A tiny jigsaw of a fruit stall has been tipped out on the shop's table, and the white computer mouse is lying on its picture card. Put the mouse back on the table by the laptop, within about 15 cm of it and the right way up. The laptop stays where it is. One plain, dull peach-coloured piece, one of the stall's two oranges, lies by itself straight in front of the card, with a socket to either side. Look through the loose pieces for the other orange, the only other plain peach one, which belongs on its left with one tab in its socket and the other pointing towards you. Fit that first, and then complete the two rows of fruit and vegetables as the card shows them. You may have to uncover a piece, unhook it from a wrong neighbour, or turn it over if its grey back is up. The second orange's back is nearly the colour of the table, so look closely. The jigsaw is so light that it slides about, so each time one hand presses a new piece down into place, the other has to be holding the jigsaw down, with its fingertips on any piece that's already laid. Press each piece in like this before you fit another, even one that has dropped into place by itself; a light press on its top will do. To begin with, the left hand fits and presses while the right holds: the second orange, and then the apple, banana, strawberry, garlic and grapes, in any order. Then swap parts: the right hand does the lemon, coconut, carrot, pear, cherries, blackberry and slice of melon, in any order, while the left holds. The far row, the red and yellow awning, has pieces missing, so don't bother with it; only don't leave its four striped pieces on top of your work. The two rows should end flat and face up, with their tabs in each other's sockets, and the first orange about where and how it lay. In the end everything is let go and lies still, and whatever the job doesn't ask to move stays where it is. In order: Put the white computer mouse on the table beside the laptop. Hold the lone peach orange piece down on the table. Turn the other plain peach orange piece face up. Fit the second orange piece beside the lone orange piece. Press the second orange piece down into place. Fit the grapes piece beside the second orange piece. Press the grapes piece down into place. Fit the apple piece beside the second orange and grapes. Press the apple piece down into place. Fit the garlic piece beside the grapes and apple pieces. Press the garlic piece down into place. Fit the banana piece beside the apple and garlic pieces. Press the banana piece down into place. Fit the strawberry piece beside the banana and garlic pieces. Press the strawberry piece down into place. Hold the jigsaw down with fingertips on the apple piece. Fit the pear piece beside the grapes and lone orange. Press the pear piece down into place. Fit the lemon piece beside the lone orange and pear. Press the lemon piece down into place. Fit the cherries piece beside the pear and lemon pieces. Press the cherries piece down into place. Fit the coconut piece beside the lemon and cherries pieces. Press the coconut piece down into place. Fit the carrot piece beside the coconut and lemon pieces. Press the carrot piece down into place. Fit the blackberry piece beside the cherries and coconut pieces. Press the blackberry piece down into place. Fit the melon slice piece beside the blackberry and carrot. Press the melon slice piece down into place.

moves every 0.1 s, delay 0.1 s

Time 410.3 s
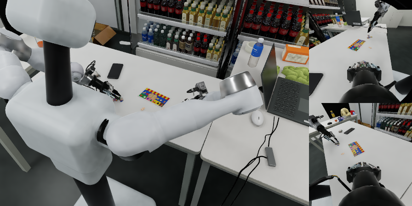C546 R533736472455571555585515550010e566619370 L452744497576564492490500401026e338637469

R473502503504495501500
R469503504505494501500
R461505503505493502500e501515506
R474503503504496502500e502513502
R474502503504496502500
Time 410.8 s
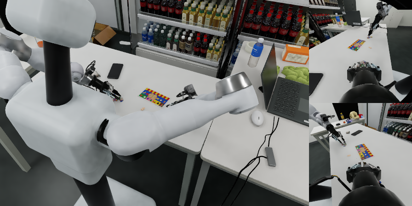C546 R518737474449566555579512560010e565623374 L452744497577564492490500401026e338637469

R470503504505495501500
R461504504506494502500
R473503502504496501500e500512505
R474504501504496501500e500514505
R471503505506496501500
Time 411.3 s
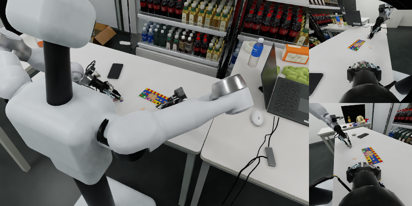C546 R504739475443560556574508567010e564628379 L452744497577564492490500401026e338637469

R468506503505495502500
R472504502504495502500
R480504503505496501500
R485503503505496500500
R488504502504497500500e499513502
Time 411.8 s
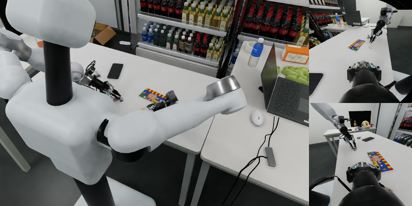C546 R491741476437554556568503573010e562633384 L452744497577564492490500401026e338637469

R491502503504498501500e500513500
R493501503504498501500
R498502502
R496502503
R494502503
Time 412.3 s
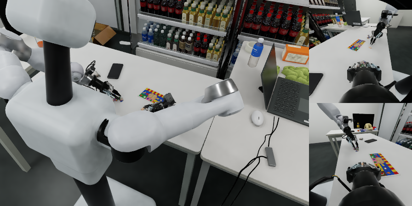C546 R487742477435550557565500576010e562637385 L452744497577564492490500401026e338637469

R494501502
R497502501
R499503501
R500502501
hold
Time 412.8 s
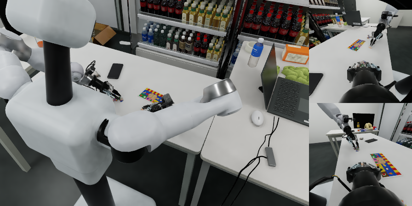C546 R485744477435550557565500576010e561639386 L452744497577564492490500401026e338637469

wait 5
R501503499
R502506499
R502507498500501500500
R501506498
R500505498
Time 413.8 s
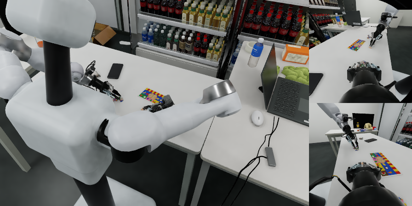C546 R486745477435550557566499575010e561640386 L452744497577564492490500401026e338637469

R500505499
R501504499
R500503499
hold
hold
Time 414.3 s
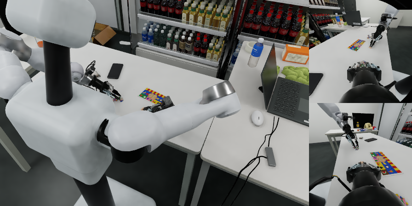C546 R486746477435550557566499575010e561641386 L452744497577564492490500401026e338637469

hold
hold
R501501499
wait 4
R500501500 L499502500500498501500
L499505500500497501500
L499505498
L498506498
L499505499
L499505500
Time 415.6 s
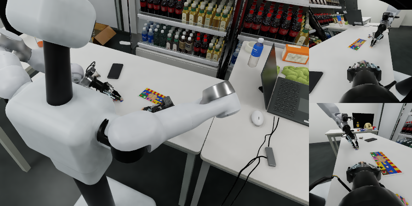C546 R486747477435550558566499575010e561641387 L452746497576564494492500400026e338638469

L499503500
hold
hold
hold
hold
L499501499
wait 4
L500501500
L500502499
L499502499
hold
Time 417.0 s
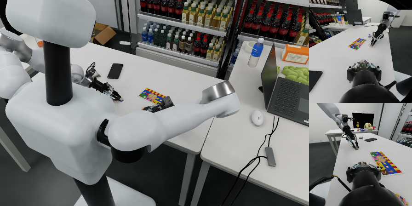C546 R486747477435550558566499575010e561641387 L452747497576564494492500400026e338638469

hold
hold
L499501499500500500489
L499501499500500500489
L499501500500500500492
hold
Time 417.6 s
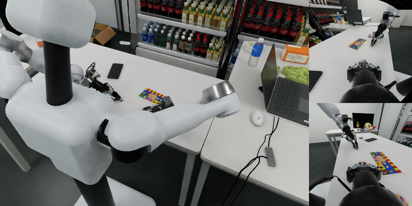C546 R486747477435550558566499575010e561641387 L452747497577564495492501400018e338638469

hold
hold
L500494500
L500488500
L501490501
L504492502
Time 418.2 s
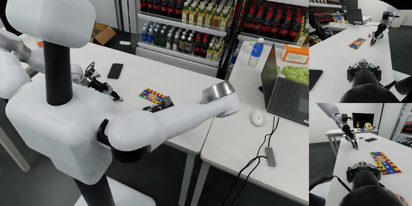C546 R486747477435550558566499575010e561641387 L451746496576565494493500400018e337638468

L504495501
L504495501
L504495501
L503496502
L502497501
L502498501
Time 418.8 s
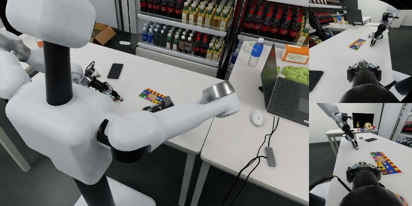C546 R486747477435550558566499575010e561641387 L452745497576565494492500400018e337637468

L501498501
hold
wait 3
L503495503506497501500
L507491506512494501500
L514489507514494501500
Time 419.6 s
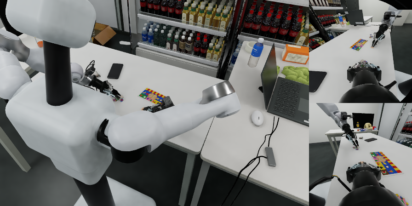C546 R486747477435550558566499575010e561641387 L453743499576565502496507400018e336637468

L517493508512495501500
L512496504507497501500
L511497504507498501500
L510498508508497501500
L512498505507497500500
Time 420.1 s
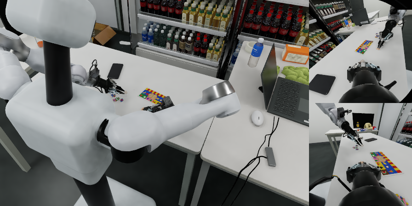C546 R486747477435550558566499575010e561641387 L459739504574564520504526403018e337636468

L509499504505498500500e504506502
L505501500e501505501
L502500500513509505500
L499501500524520509500
L500501499527523510500
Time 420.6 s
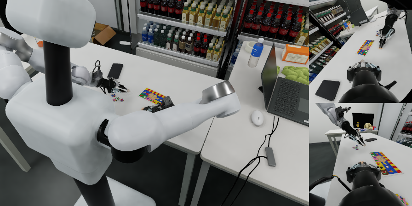C546 R486747477435550558566499575010e561641387 L462738506573563526495543410018e339637470

L498503500527523510500
L498503500527523510500e505494502
L497502502527522510500e504494502
L498502502527522510500
L499501501527523511500
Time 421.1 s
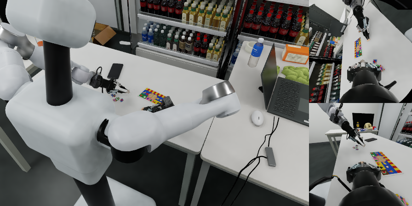C546 R486747477435550558566499575010e561641387 L462739505574562526453575453018e343632472

L498502501527523511500
L499501501527523510500e509490503
L498502500527523510500e509491503
L498501501527522510500
L499501500527523510500
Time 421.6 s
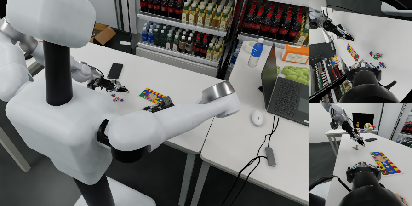C546 R486747477435550558566499575010e561641387 L462739506573563526432571519018e349626474

L499501498527523510500
L498502499526523510500
L498503498526523511500
L498502500527523511500e520485503
L498502499527524510500e520486502
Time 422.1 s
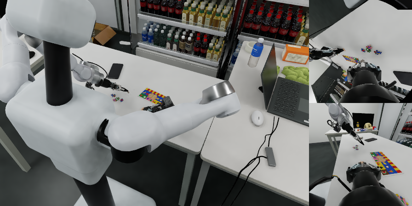C546 R486747477435550558566499575010e561641387 L462739506573563526444535575018e359617476

L498505499520516504500
L498508499513509498500
L496510498508505498500
L496509500509505498500e489519501
L499506500513507496500e484524501
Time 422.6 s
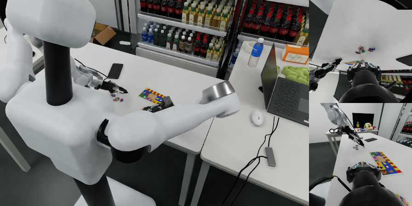C546 R486747477435550558566499575010e561641387 L463740505578556527463507593018e363617478

L498505501507503497500
L498504499
L501501501e484512497
L500504501e481516496
L499502502500499499511
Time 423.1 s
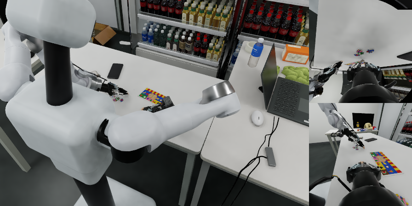C546 R486747477435550558566499575010e561641387 L462742505581552528467500595018e358624477

L500500501500499499511
L499501500500500500508
hold
hold
hold
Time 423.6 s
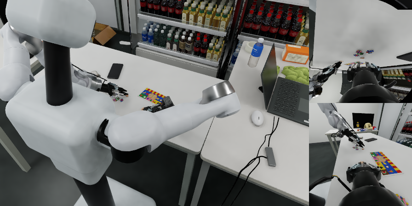C546 R486747477435550558566499575010e561641387 L462742506581551529467500594028e356626477

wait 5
L499498500496498507508
L499496500493496513508
L505487499493496514506
L505486498493496514500
L506488499480482501500
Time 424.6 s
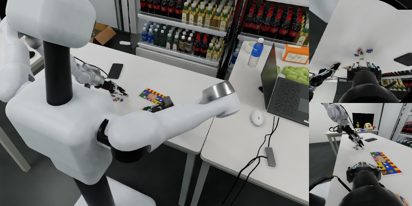C546 R486747477435550558566499575010e561641387 L460743505567569527460503592035e357620476

L506492500469467489500
L501499500465461485500
L503498500466461485500e470533493
L503497501466461485500e472532492
L503497500465461485500
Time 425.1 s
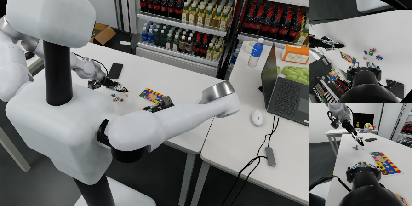C546 R486747477435550558566499575010e561641387 L461741505564572526424554536035e348627474

L503498501466461485500
L503498501466462485500
L501499500466462486500
L501497502466461486500e484526490
L503497500466461485500e485527489
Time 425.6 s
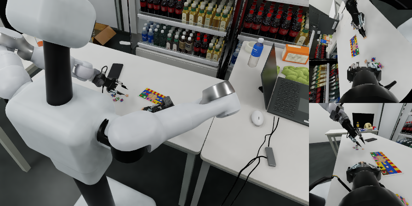C546 R486747477435550558566499575010e561641387 L461741506564573526450565442035e339638470

L504497499466462484500
L504497498465462485500
L502497499465461485500
L503497499466461485500
L502498498466462486500
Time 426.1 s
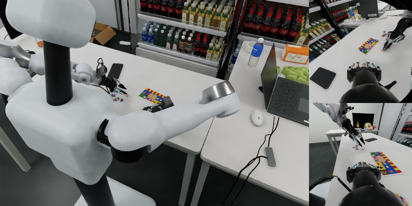C546 R486747477435550558566499575010e561641387 L461740506564572526525513404035e334649466

L501496497478476498500e502511499
L499494497490490510500e511502508
L504494497494496514500
L505499497494496514500
L504503499495495513500
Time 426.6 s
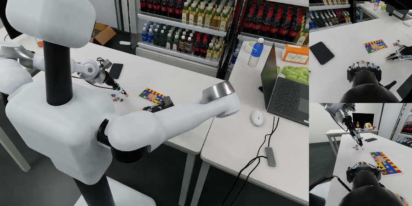C546 R486747477435550558566499575010e561641387 L459742504547585523557490419035e338651468

L503504501496496512500e531486520
L504502501497497509500e528481517
L500502503497496512490
L499504501495494515490
L504500501498497509493
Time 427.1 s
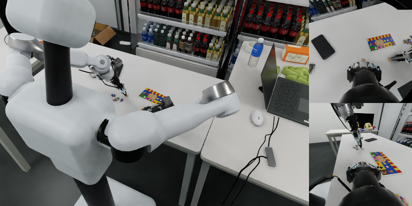C546 R486747477435550558566499575010e561641387 L458745504524595518566497425031e352646476

L504499503e515481506
L500503501e509479504
L500502501
hold
L502500499e503494501
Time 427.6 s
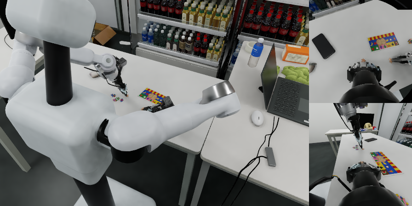C546 R486747477435550558566499575010e561641387 L458746504519597518567500426026e360640479

L503499499e503494501
L502498499
hold
hold
hold
L501500500
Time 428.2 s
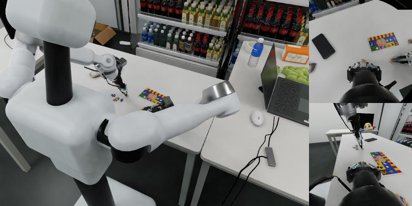C546 R486747477435550558566499575010e561641387 L459745504519597518567500426026e361639480

Le507484502
L501501499500501500500e510480502
L498500502
L499502501
Le509482501
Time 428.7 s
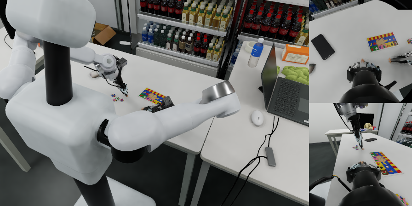C546 R486747477435550558566499575010e561641387 L459746504519597517567500425026e363634480

Le512477501
L499499502500501500500
hold
L499501500e511482500
L499501500500501500500e514478500
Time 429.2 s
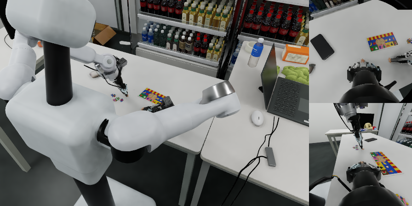C546 R486747477435550558566499575010e561641387 L459746504520597517567499425026e365630480

hold
L499501501
hold
L501501500e514481500
Le516479499
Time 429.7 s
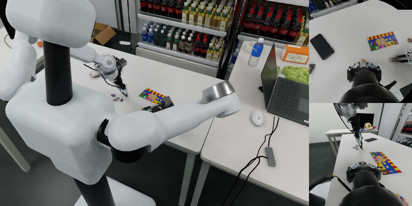C546 R486747477435550558566499575010e561641387 L459746504520597516566499425026e368626480

L499499502501502501500
L498503500
L500504499
L499505499e514487499
L500504499e515484499
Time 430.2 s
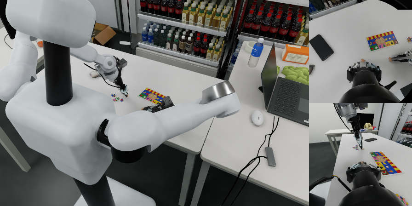C546 R486747477435550558566499575010e561641387 L459747504520597517565500424026e371622480

L499502501
L498501501
L498501500
L498501500
L499501500
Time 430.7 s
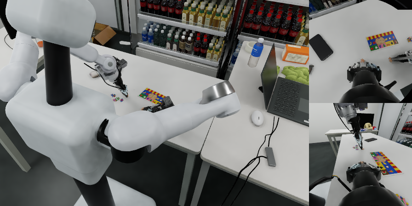C546 R486747477435550558566499575010e561641387 L459747504520597517565500424026e374620480

hold
hold
hold
hold
hold
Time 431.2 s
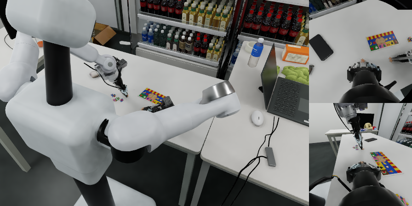C546 R486747477435550558566499575010e561641387 L459747504520597517565500424026e375618480

L499502500
L499502499
L499502499
L499502499e505496500
L499502499e505496500
L499502499
L499502499
L499502499
L499502499
L499502499
L499502499
L499502499
L499502499
L499502499
L499502499
L499502499500500500489
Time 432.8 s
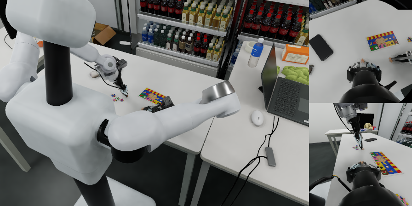C546 R486747477435550558566499575010e561641387 L459747504520597517565500424026e376617480

L499502499500500500489
L499502499499500500492
L500501497
L500501498
L500501498
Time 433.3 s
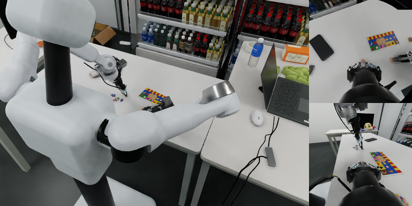C546 R486747477435550558566499575010e561641387 L459748505520596517565500424018e376617480

L501497498
L501492498
L503490496500507501500
L506490497500515502500e511484497
L510492495500517502500e518481496
L511492496501517502500
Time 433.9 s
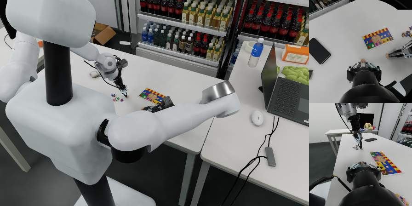C546 R486747477435550558566499575010e561641387 L460746501520597512554500416018e378614479

L511494493500517502500
L512495493500517501500e523484495
L514495493500518501500e527481493
L512495495501518501500
L512496494501517500500
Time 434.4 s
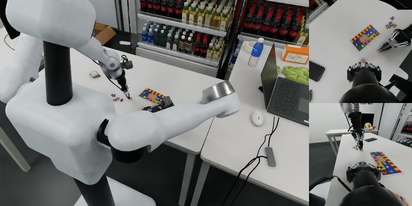C546 R486747477435550558566499575010e561641387 L466744496519598504523500403018e389607477

L512497493500517500500e524488493
L514497492500517500500e527487492
L512497495501518500500
L513497493500518499500
L514498493500517499500
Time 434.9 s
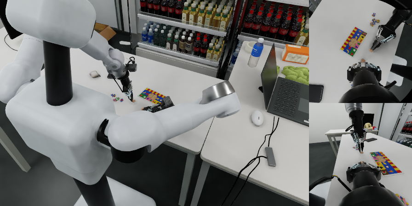C546 R486747477435550558566499575010e561641387 L471744490519598497491499400018e398604475

L514499492500517499500
L513500491500517498500
L513500491500517498500e502509503
L513500491500517498500e499512505
L513498494499510497500
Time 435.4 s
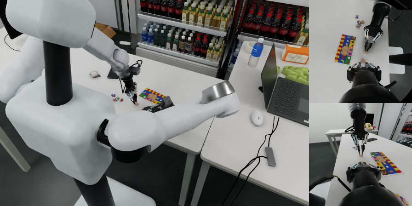C546 R486747477435550558566499575010e561641387 L476745485518598490460498408018e403605475

L511498496499508497500
L510499496500510498500
L510500495500510498500e497511505
L508499497500507498500e491512506
L508499497499509497500
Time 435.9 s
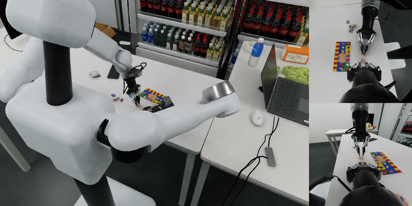C546 R486747477435550558566499575010e561641387 L479746482518597486444498417018e404609476

L509499496500514496500
L507499498500510497500
L504499499500503499500e494509504
L504500501e491510505
L506499499
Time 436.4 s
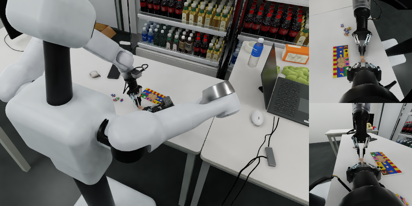C546 R486747477435550558566499575010e561641387 L481747481519597483434499425018e403613478

L504500500
L503499502
L503498502
L503498502
L503498501e496503502
L503498501
L502498500
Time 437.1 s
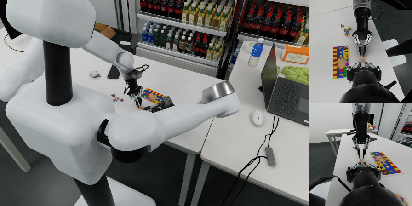C546 R486747477435550558566499575010e561641387 L481747481520596482434500425018e401615479

hold
hold
L501498500500499500500
L501498500499497501500
hold
hold
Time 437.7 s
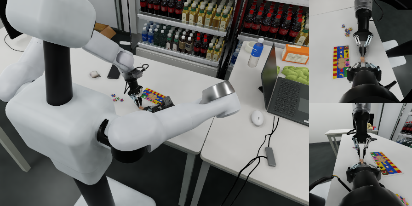C546 R486747477435550558566499575010e561641387 L482747480520596482435499424018e401615479

hold
hold
L500501500501499500500
L500502500501498499500
hold
hold
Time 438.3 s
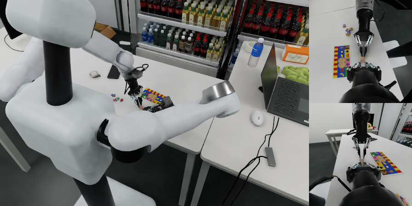C546 R486747477435550558566499575010e561641387 L482747481520596483437500423018e400615479

hold
hold
hold
L499501499
hold
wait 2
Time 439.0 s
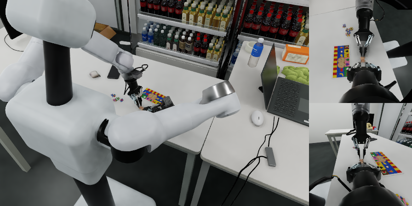C546 R486747477435550558566499575010e561641387 L482747480521596483437500423018e400616479

hold
L500500500500500500505
L500500500500500500505
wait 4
L500496500
L500491500
L503494499500500500485
